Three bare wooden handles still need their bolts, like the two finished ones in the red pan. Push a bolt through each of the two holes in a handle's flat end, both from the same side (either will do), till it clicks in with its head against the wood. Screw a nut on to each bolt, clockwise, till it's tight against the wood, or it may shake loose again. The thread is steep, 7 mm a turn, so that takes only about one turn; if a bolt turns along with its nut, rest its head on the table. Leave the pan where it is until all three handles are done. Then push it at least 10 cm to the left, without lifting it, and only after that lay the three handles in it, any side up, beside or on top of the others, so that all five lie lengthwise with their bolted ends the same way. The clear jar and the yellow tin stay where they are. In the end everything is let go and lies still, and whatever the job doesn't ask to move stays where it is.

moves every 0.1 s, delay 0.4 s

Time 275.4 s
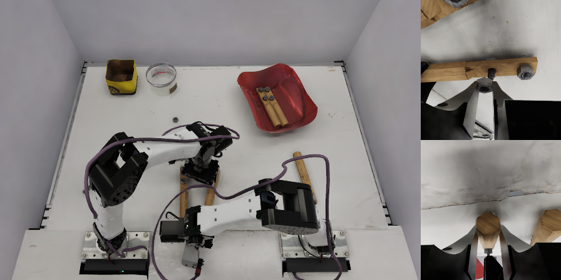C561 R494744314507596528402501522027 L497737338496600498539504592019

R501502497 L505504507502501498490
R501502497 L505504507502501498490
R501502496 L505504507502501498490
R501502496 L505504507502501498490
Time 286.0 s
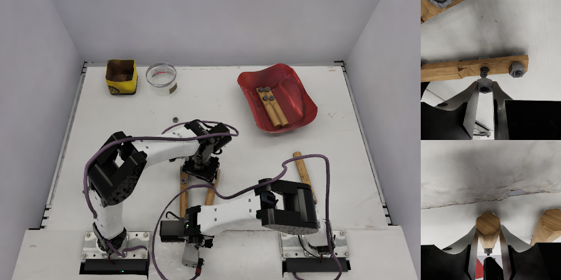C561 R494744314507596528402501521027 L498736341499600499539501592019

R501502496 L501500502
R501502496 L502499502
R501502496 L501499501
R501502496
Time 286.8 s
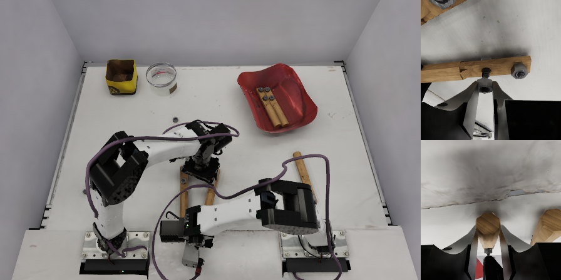C561 R494744314507596528402501521027 L498737340498600499540502592019

R501502495 L503506499
R501502496 L503508500
R501502496 L502508501
R501502496 L502506501
R501502496 L502504501
R501501496 L501503501
R501502496 L501503501
R501502496 L501504501
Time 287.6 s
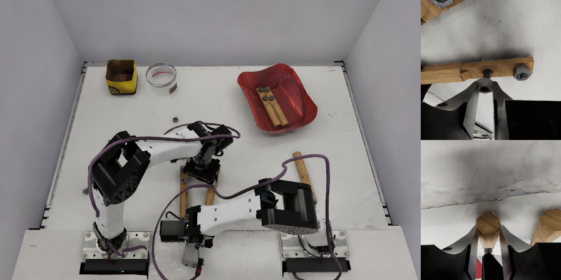C561 R494744314507596528402501521027 L498738340497600498540503592019

R501502495 L500504500
R501502496 L499504499
R501502495 L498503498
R501502496 L498502498
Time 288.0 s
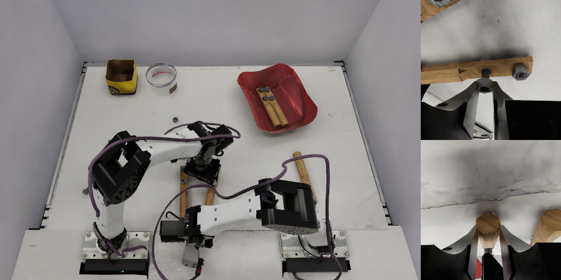C561 R494744314507596528402501521027 L499738340498600499540502592019

R501502496
R501502496
R501502495 L498501501
R501501495 L498500503
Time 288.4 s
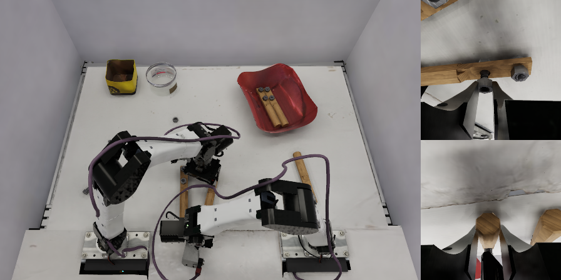C561 R494744314507596528402501521027 L499739340498600499540501592019

R501502495 L498500503
R501502496 L498501503
R501502496 L499501502
R501502496 L499502501
R501502496 L498504501
R501501496 L498505501
R501502496 L498507501
R501502495 L498508501
R501501496 L497511499500508500490
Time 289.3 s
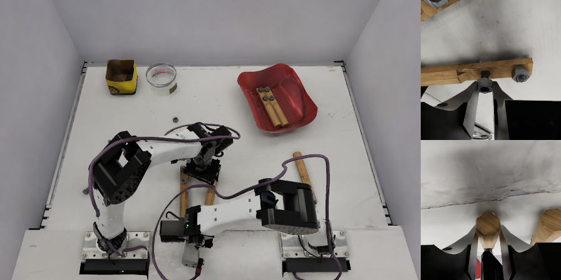C561 R494744314507596528402501521027 L499739340498600499540501592019

R501501496 L496512498500516500490
R501502496 L496511498500538500490
R501502495 L496511498500557501490
R501502495 L496511498499572502490
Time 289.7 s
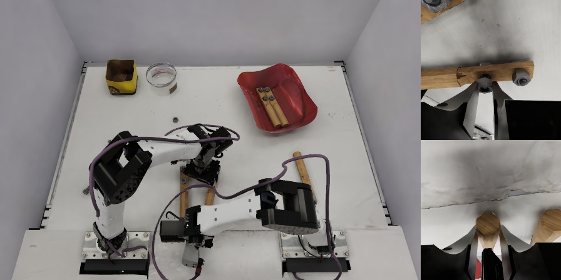C561 R494744314507596528402501521027 L498740340498600500540501592019

R501502496 L496511498499580503490
R501502496 L495511498499583503490
R501502496 L494512498499585502490
R501501495 L494512498500587503490
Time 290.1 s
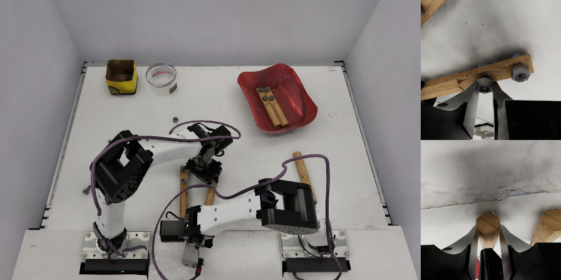C561 R494744314507596528402501521027 L499741341501600501571499570019

R501502496 L493512498500587503490
R501502496 L493512498500587504490
R501502496 L493512498500587504490
R501502496 L492513498500587505490
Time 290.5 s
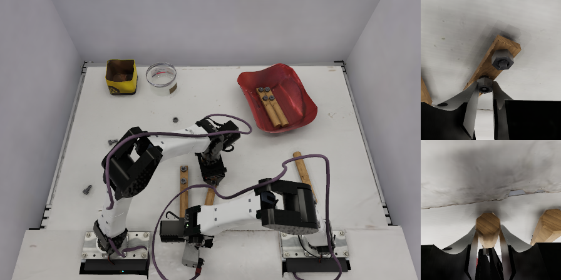C561 R494744314507596528402501521027 L500741341502600501600498503019

R501502495 L492513498500587505490
R501502495 L491513499499587506490
R501502496 L491513500499586506490
R501502496 L491513500499578506490
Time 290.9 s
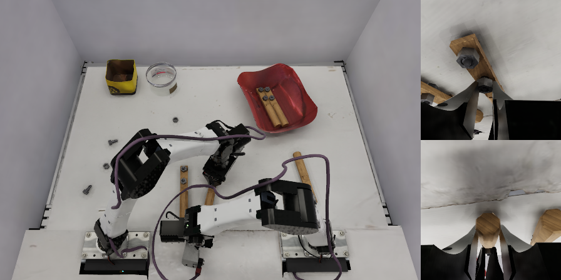C561 R494744314507596528402501521027 L501741341504600503572499431019

R501502496 L491513501499570505490
R501502496 L490513501499562505490
R501502496 L491514501499557504490
R501502496 L491514500499554504490
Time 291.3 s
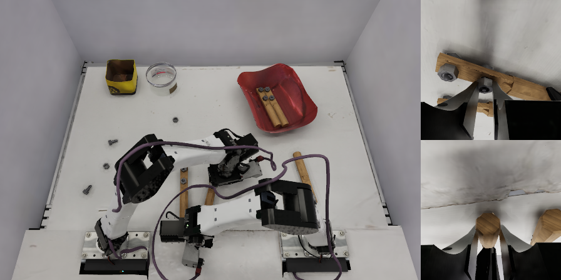C561 R494744314507596528402501521027 L501741340503600502502502400019

R501502495 L492514500499553504490
R501501496 L492514501499552505490
R501502496 L492514501499552505490
R501502496 L494507502498546504490
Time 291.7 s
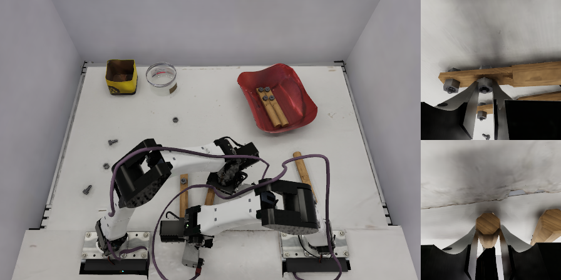C561 R494744314507596528402501521027 L501741339503600502449503414019

R501502495 L497500502498541504490
R501502496 L497500502498529504490
R501502496 L498501503499518502490
R501502496 L498501503499510501490
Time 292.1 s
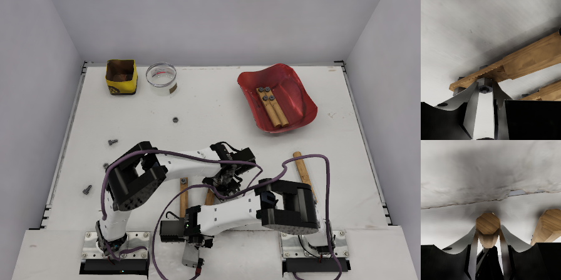C561 R494744314507596528402501521027 L501741338503600501416503446019

R501502495 L498501503500506501490
R501502495 L498501503500504500490
R501502496 L498501503500503500490
R501502496 L498500503
